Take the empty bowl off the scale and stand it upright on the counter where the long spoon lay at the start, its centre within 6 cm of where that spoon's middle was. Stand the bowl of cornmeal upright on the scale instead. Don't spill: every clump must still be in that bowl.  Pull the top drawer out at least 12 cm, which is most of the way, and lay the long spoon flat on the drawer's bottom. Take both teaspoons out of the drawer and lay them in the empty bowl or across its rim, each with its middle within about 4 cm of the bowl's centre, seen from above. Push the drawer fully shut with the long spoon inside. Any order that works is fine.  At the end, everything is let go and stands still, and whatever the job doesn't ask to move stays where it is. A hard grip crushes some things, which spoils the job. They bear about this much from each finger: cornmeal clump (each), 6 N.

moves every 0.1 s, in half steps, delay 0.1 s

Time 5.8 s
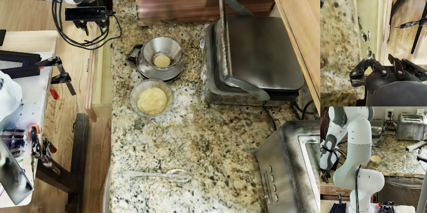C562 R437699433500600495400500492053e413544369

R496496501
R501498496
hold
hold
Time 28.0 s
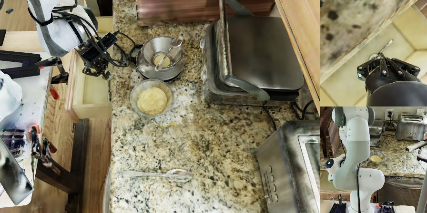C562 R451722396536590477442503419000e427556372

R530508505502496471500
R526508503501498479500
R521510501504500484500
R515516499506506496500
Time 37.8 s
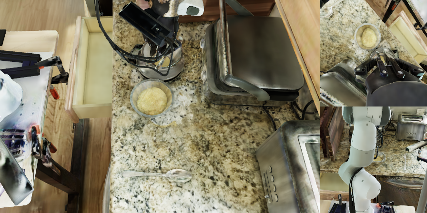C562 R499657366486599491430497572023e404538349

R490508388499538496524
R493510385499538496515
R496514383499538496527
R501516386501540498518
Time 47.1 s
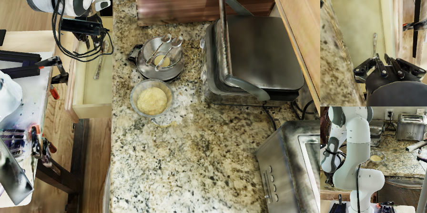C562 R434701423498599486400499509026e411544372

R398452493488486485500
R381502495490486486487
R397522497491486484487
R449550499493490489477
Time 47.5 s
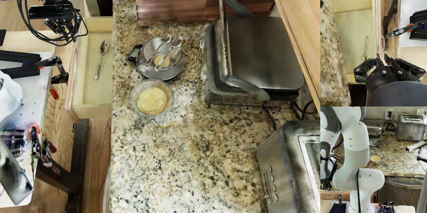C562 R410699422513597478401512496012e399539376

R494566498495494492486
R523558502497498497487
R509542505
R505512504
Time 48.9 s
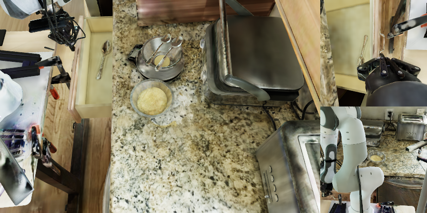C562 R419709422526594477403525494000e409546383

R588498504501500468500
R588500504502500467500
R587500506500500466500
R587498506502498467500
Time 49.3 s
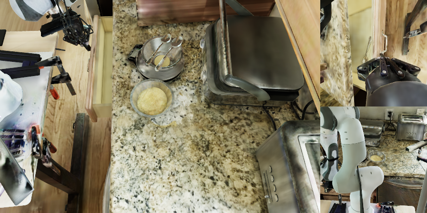C562 R436709423547586478412547494000e411548386

R582498504501500475500
R575498504501500481500
R560500505501500492500
R550500503
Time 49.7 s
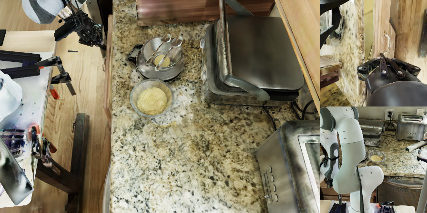C562 R452709424558578478419559494000e414551387

R533500503
R526500503
R514500503
R508498501
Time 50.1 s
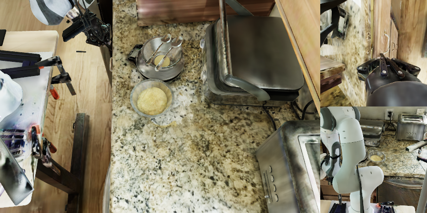C562 R455709424558579479419558494000e415551387

R508496501
R508496501
R508496501
R508496501
R508496501
R508496501
R508496501
R508496501
R508496501
R508496501
R508496501
R492482499
R475468497
R456426492
R445400488499504502500
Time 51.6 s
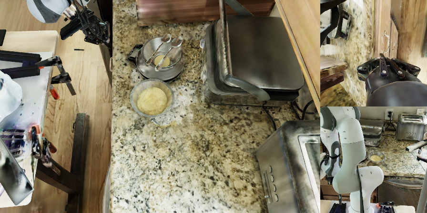C562 R451703424558578479419559494000e408546383

R492386474507514505500
R537394462514522507500
R575412451517526512500
R576422449517528512500
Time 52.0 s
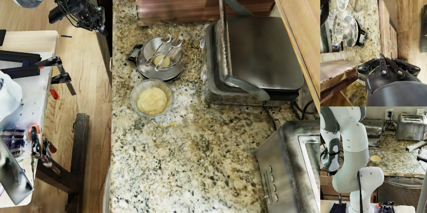C562 R458680417553582478418556511000e389534372

R578430450517528511525
R582434449517528511525
R586444446515528512540
R587448449513526511537
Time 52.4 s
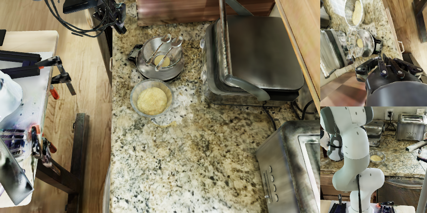C562 R476665405542588478419547536022e382532365

R570468460510520508527
R551488470506512506518
R520504492502506505508
R504502499
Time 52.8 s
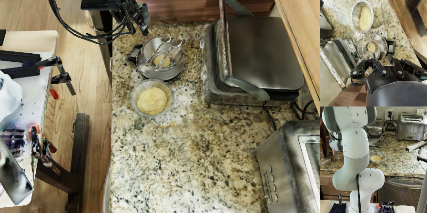C562 R488661398536591478422542546049e385532363

R494500504
R493500502
R496500501
R496500501
R496500501
R495500502
R495500502
R496500501
R496500501
R495500502
R495500502
R501518498500500500481
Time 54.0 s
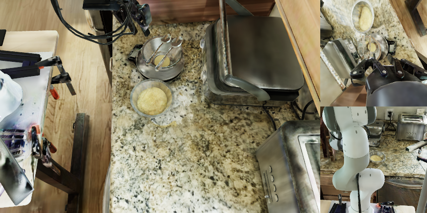C562 R488661398536591478422542546048e388533364

R508536495500500500481
R516552491500500500484
R522554491500500500495
R517540494
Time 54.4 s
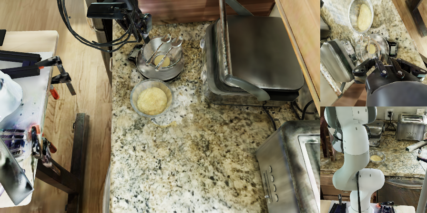C562 R491670396536591478422542546030e394534364

R512532496
R506514500
R501506503
R499500504502500501484
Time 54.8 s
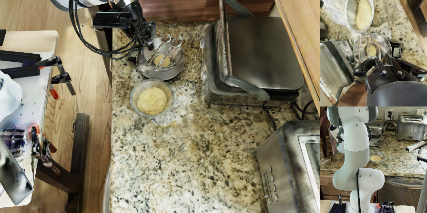C562 R493674396536591478422542546030e399536364

R497500503502500501484
R497500503502500501472
R496498501500500500483
R496488501500500500485
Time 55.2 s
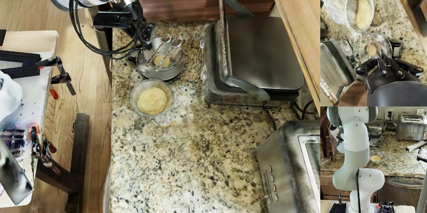C562 R493673396536591478422542546009e398536364

R496480501500500500490
R496474501500500500490
R495476502500500500490
R495486502
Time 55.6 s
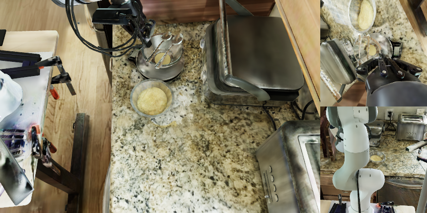C562 R493669396537590478422543546009e396535364

R495496502
R495502502
hold
hold
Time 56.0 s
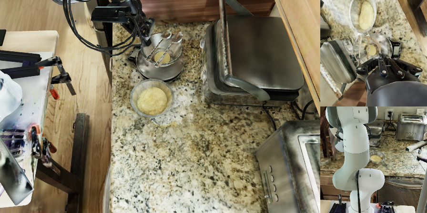C562 R493669396537590478422543546009e394534364

hold
R498490493501502503490
R500478483501504503490
R500470453501510503490
R499476434502514501490
R500484406501518503490
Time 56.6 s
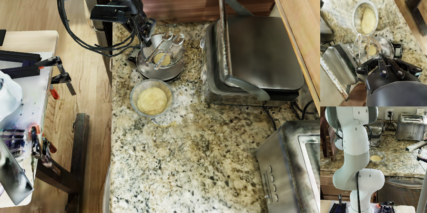C562 R493664385533591476426541553009e390533362

R503486393501522503490
R503490386501526503490
R503492386502528501490
R503500386502528501490
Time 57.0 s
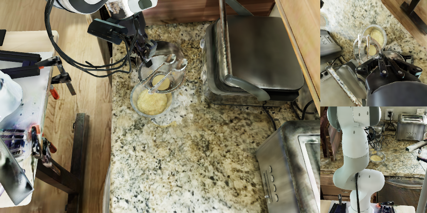C562 R494662360527592471438540568009e388532358

R504502384499528502490
R505506387499528502490
R508508390500530500490
R509516388498530499490
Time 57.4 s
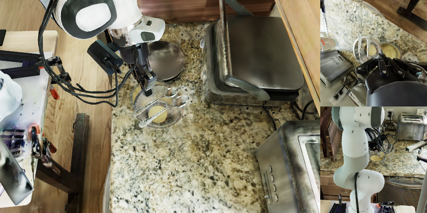C562 R495663335519592465455539580009e391533354

R507520388496528499490
R510530391496526499490
R509536393497524497490
R509548416497520497490
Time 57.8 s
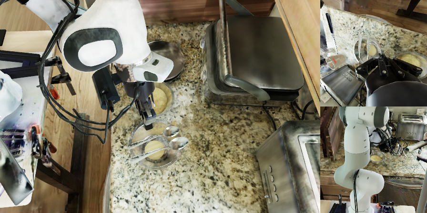C562 R496670312512591460471542586009e400537349

R507556439496516499490
R506552472498510499490
R505542487
R501528498
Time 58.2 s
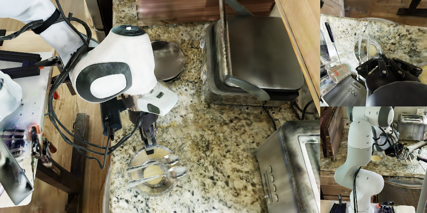C562 R497680306510591459477542588009e408540346

R500520500
R502508501
hold
hold
